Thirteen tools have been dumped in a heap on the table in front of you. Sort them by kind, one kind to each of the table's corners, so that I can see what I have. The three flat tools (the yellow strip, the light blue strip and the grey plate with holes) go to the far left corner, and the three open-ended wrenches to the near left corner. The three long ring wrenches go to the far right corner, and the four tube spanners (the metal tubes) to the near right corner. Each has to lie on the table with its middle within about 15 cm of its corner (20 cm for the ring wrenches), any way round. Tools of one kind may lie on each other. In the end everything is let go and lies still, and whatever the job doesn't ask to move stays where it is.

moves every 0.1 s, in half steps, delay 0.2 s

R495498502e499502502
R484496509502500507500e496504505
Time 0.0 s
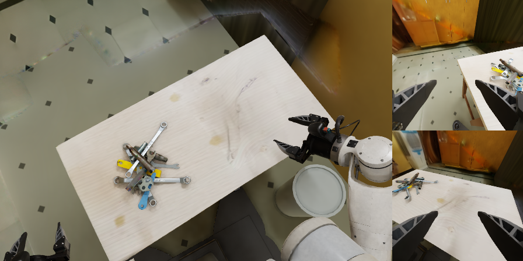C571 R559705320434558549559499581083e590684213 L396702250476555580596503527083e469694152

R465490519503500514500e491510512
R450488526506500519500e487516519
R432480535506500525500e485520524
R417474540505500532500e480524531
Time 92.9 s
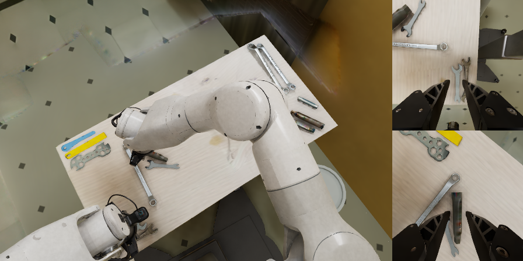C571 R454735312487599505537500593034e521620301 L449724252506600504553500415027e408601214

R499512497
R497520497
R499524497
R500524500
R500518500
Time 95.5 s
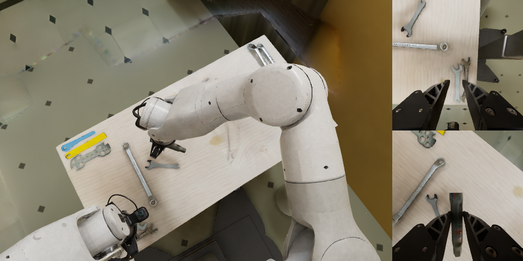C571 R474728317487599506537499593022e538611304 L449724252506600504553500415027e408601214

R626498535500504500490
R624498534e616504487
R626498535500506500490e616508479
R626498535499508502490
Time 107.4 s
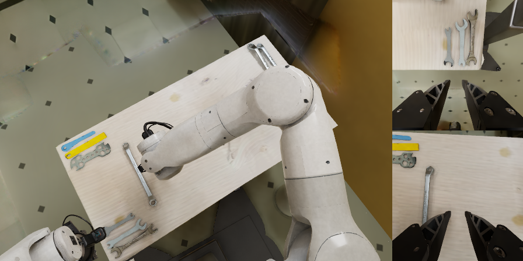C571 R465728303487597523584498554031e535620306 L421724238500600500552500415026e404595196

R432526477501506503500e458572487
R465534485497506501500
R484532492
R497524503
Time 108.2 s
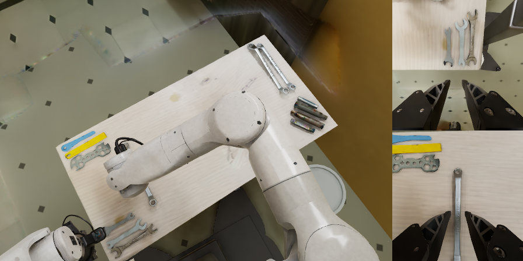C571 R447736296487596525587499549031e520635301 L421724238500600500552500415026e404595196

R501498504
R501498504
R501498504
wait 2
R500504500
R499506497
R499516497
R499524496
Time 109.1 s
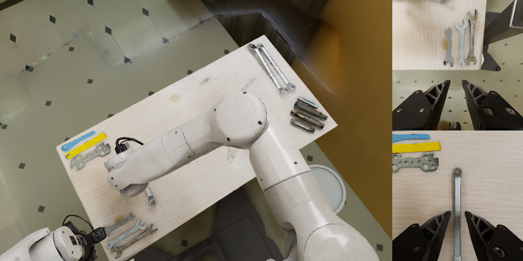C571 R447737296487596525588500548031e521637301 L421724238500600500552500415026e404595196

R503522497e503524499
R501516496e504522499
R501512496
R501508498
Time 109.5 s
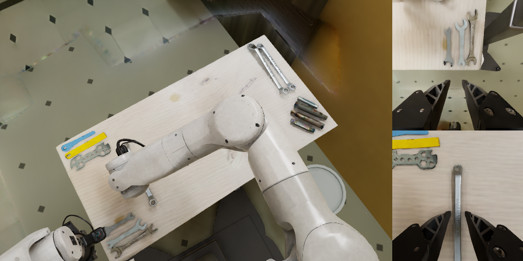C571 R447740296487596525588499548031e520639301 L421724238500600500552500415026e404595196

R501506498
R501504498
R501502496500500500468
R501502496500500500468
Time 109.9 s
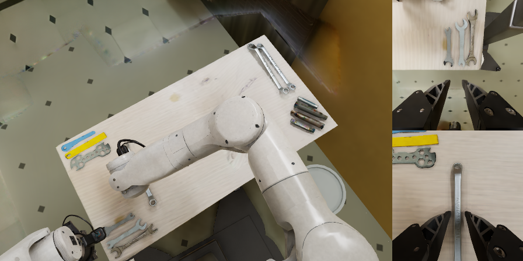C571 R447741296487596525588500548031e521641301 L421724238500600500552500415026e404595196

R499502496500500500483
R499502496500500500486
R501502496500500500485
R501502498500500500485
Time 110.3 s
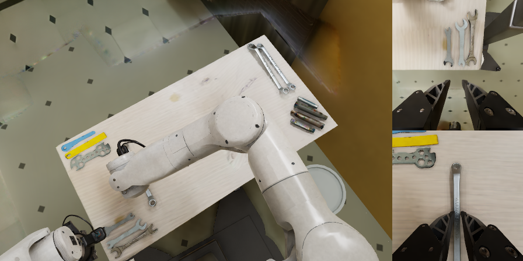C571 R447741296487596525588500547015e521641301 L421724238500600500552500415026e404595196

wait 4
R501480498
R501458498
R507422515
R516400527502500501490
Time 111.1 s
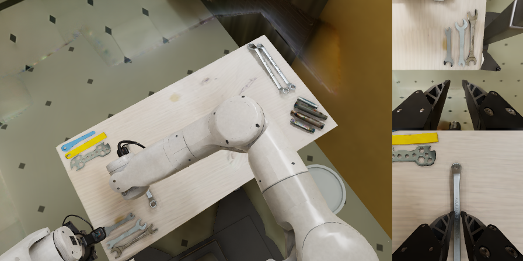C571 R448740295488596524588499548015e522639301 L421724238500600500552500415026e404595196

R549426558503498499490
R579462582503498497490e592480527
R601488596505502493490e601492522
R598494589502500494490
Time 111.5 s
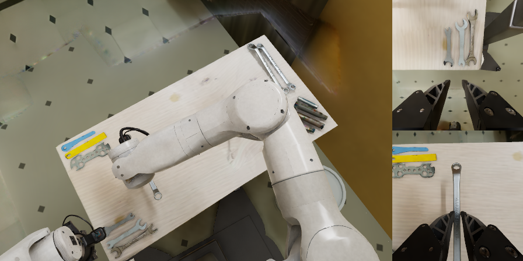C571 R456726303489596525587498549015e531631305 L421724238500600500552500415026e404595196

R597496591502500494490
R599494596504502495490
R600494594505500493490
R600494594505500493490
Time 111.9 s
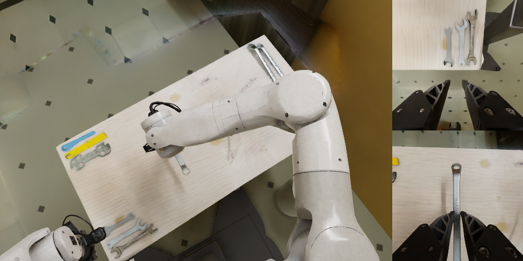C571 R476726321493596526587493549015e550629308 L421724238500600500552500415026e404595196

R599494596505502493490
R601494596505502493490
R600494598505502493490
R602494599505502493490
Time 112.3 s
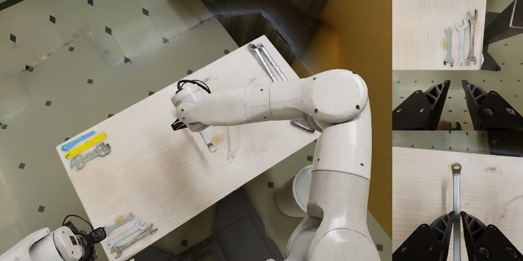C571 R497726338498596527585487551015e564627307 L421724238500600500552500415026e404595196

R602494599505502493490
R603494597505502493490
R603494597505502493490
R606494596505504493490
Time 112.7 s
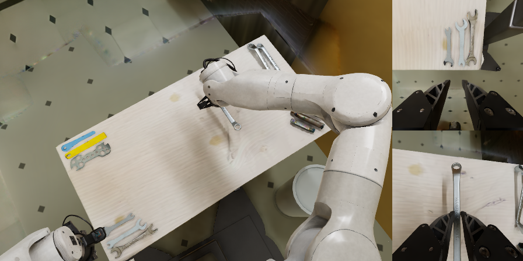C571 R514727354502596529584483551015e573627305 L421724238500600500552500415026e404595196

R607496597505504493490
R608498595503504492490
R607506592503504492490
R601512590503502492490
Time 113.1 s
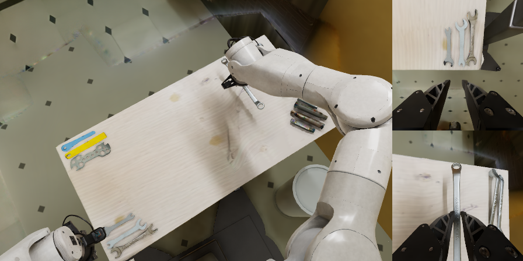C571 R537727375507595531583477551015e575628304 L421724238500600500552500415026e404595196

R577530564502502494490
R552544544504502495490
R525544520
R516534510e471520504
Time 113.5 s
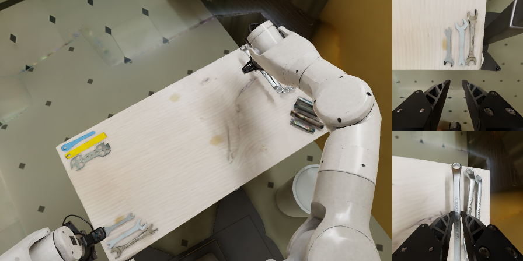C571 R553732390510594532582474551015e570633305 L421724238500600500552500415026e404595196

R506520506e477510504
R507512505
R504504506
R502498505
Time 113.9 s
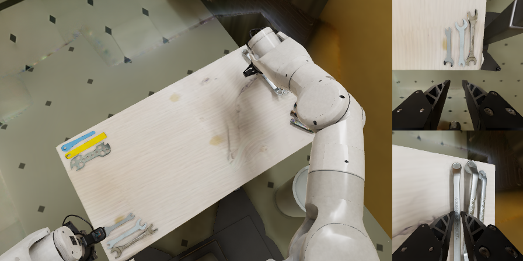C571 R555739391511594532582473551015e564637306 L421724238500600500552500415026e404595196

R501496504
R501496503
R501496503
R501496504
R501496504
